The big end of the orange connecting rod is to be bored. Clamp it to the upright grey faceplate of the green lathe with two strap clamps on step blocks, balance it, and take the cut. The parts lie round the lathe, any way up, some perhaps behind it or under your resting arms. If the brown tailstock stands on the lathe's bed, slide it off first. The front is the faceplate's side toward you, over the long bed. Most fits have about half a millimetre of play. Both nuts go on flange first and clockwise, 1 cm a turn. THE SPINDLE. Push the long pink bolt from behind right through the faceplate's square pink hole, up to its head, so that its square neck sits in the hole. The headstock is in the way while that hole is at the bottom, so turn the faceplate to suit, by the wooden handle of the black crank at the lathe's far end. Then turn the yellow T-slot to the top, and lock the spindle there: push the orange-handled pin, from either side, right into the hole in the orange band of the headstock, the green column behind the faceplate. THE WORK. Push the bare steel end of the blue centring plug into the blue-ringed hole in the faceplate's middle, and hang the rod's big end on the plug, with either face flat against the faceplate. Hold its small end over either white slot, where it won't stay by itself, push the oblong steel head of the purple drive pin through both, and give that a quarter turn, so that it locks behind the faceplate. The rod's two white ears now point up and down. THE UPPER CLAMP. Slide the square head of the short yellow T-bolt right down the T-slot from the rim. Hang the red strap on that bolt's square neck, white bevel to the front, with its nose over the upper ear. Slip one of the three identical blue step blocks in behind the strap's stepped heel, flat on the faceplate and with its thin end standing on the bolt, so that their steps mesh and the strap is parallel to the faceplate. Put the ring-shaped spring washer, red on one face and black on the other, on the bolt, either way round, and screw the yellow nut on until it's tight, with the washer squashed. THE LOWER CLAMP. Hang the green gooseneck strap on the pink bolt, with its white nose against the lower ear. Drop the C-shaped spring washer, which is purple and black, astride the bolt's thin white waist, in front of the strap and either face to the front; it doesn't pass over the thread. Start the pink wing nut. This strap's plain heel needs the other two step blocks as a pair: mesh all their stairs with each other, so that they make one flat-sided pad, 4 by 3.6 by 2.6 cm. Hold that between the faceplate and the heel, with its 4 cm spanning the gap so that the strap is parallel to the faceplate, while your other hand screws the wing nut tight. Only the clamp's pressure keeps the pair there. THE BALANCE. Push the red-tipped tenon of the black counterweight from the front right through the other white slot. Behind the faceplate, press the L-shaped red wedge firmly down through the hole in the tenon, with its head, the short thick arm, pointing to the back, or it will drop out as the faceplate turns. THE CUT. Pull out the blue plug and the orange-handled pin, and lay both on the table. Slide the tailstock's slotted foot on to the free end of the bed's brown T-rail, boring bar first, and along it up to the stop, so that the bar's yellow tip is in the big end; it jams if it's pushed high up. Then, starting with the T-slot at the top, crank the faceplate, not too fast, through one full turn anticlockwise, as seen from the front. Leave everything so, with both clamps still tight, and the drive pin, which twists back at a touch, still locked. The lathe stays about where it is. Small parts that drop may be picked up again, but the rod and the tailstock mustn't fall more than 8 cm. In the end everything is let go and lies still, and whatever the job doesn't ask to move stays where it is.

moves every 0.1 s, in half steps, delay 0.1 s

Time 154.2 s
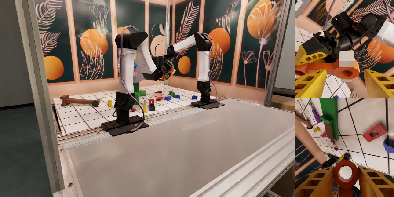C515 R521543545447571454578562506034 L530521531533490594560425471056

L501484527
L501484529
L501484529
L500486523
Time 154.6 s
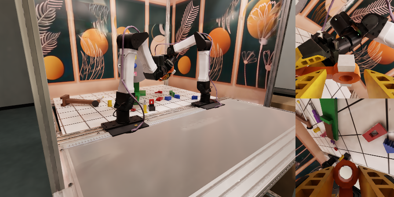C515 R521543545447571454578562506034 L531521534533490594560426471056

L496486517
L495486512
L495486512
L495486512
L495486512
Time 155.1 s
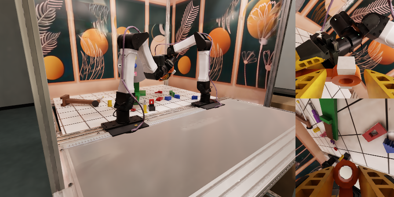C515 R521544545447571453578562506034 L531520535533490594560426471056

L494488510
L498492507
hold
hold
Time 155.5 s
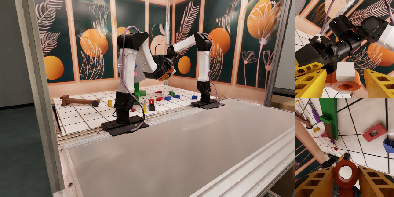C515 R521544545447571453578562506034 L531519536533489594560425471056

hold
hold
L500500500500498500460
L500500500500498500460
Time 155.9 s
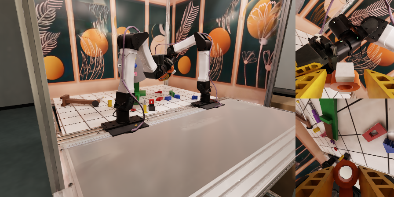C515 R521544545447571453578562506034 L531519537533489594560425470047

L500500500500498500477
L500500500500498500490
L500500500500500500490
L500500500500500500490
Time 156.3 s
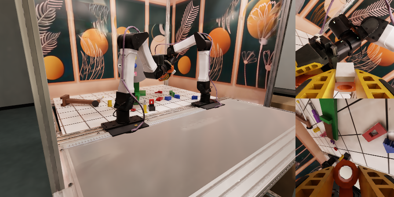C515 R521544545447571453578562506034 L531519537533489594560425470026

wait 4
R500498500500500500514
R500500500500500500513
R500500500500500500510
L497480497505500497490
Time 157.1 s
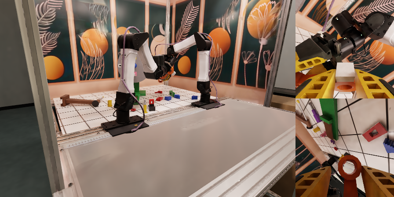C515 R521544545447571453578562506045 L531521537533492594561426473026

L497480497505500497490
L497480497505500497490
R517478516 L497480497505500497490
R533458531500502500500 L497480497505500497490
R533454531 L497480497505500497490
R541446533506500500500 L474468486499498496490
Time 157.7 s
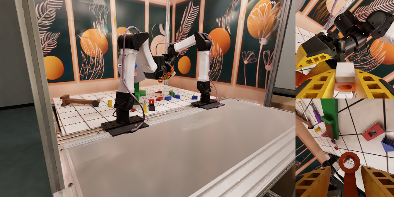C515 R523541548446571455577563506045 L531522537533493594562426473026

R548448527510494499500 L451456477491496498490
R544458520508494498500 L449456478491496498490
R544462520519492501500 L435462473489496497490
R547470515527490501500 L431492472480498501490
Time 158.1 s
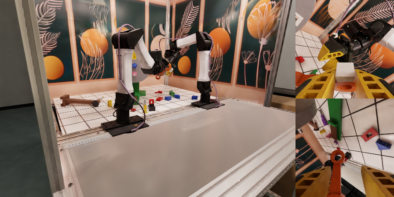C515 R528533553443570458575565508045 L525513535530492595561425475026

R545474513529492501500 L440518476474500505490
R548470519540492502500 L434524476472500505490
R551470522548492502500 L434524476474502503490
R554474525554492501500 L434530478473502501490
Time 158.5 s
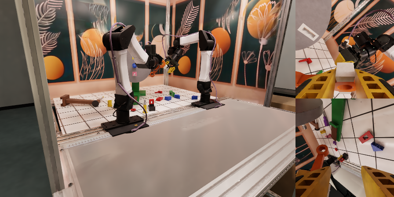C515 R532528555441572465571568519045 L514510532527499596561423482026

R554478527556492500500 L437528479477502498490
R553486530558492500500 L446530483479504497490
R550490535557494498500 L448532484481504497490
R549490537559494497500 L449530486482504494490
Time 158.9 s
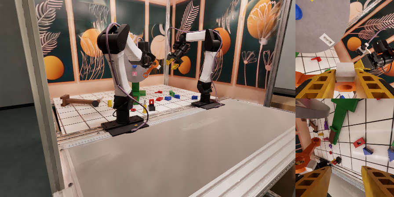C515 R540523556438576481568564536045 L502510531524508597560421491026

R548484541564496498500 L449526486486504493490
R548482543563496496500 L449522486488504493490
R548480543565498496500 L449520486490504492490
R546480544563498494500 L441518486491504490490
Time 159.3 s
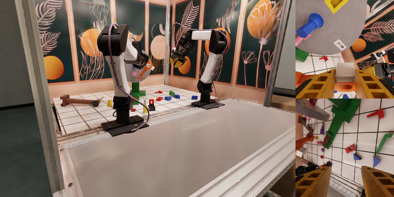C515 R546519558436577499565555553045 L492512531522513597558419498026

R546480542558500493500 L432518484493504487490
R540482541552500493500 L440518484495504489490
R543480540554502492500 L442516484497506488490
R549480539558502491500 L442516484497508486490
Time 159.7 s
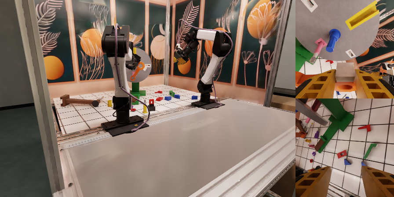C515 R552516560435574515564542565045 L478514530519515597554416502026

R540482537547502492500 L463510485499508490490
R544478534549502491500 L467506492502508491490
R546478534551504489500 L475506498502508491490
R541484531543504489500 L484504500504510493490
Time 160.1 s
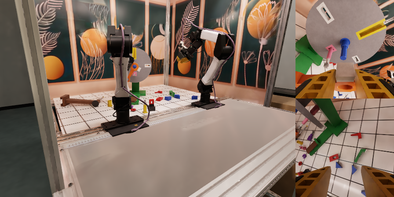C515 R558513561436570530564529571045 L469516529519516597549413504026

R540480527545504489500 L487504514505506495490
R540480529544504487500 L504504524505508497490
R542484528542504487500 L509500527506508499490
R529484526534502489500 L507490521508504500490
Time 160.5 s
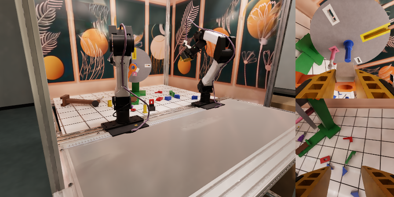C515 R565512562439566544567513573045 L466519531521518596547412507026

R517486525527500491500 L508476523511504501490
R506490523519498495500 L506468525513504501490
R504490524515500496500 L504468530513502501490
R504490522514502497500 L506470530513502501490
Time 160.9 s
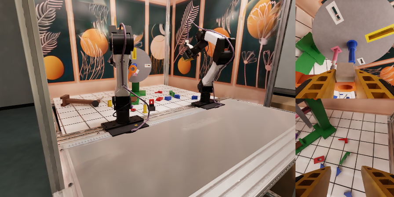C515 R567512562440565547567507574045 L465520533521519596546412507026

R504488522514502498500 L506472530513502501490
R505490519512502497500 L507470529513502501490
R505494513508502498500 L506470525513502501490
R504496509 L507470519513502501490
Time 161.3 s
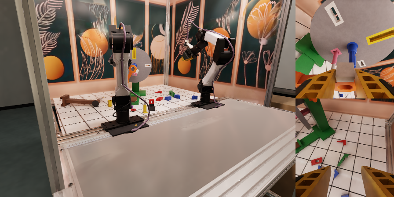C515 R566510564440563550566504575045 L465520535521519596546412507026

R503500505 L506470515513502501490
R503502503 L507472513513502501490
R502502501 L507472513511502501490
R504504501 L507474511511502501490
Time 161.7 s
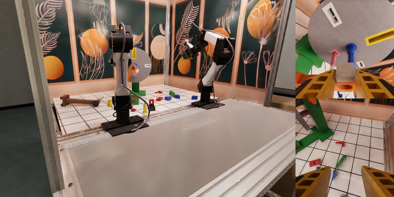C515 R567510565440562551566502575045 L466519536521517596546411506026

R504504499 L504482507509502502490
R502504500 L501490504
hold
hold
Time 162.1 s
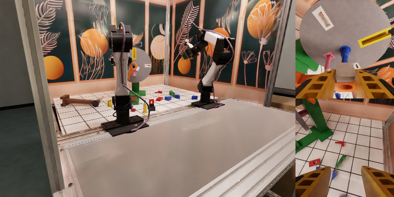C515 R567510565441562552567502574045 L466516538522513597547412501026

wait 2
L500504506
L499504511
L500502516
L501498518
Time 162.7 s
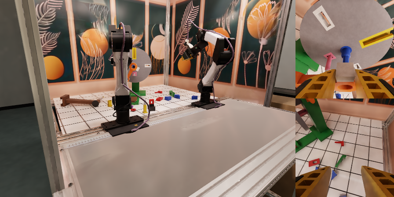C515 R567510565441562552567502574045 L466517539522514597547412502026

L503496518
L501496518
L500496516
L500496516
